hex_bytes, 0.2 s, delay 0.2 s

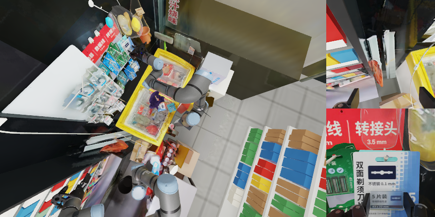R -269 793 640, -78 20 59, 60 -1 80, 52. L -531 785 -346, -35 89 31, 63 -3 78, 87. Camera 1378, 0 99 17, 100 0 0

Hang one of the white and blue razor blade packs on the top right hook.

803800816800800800DCA800800800800800800016
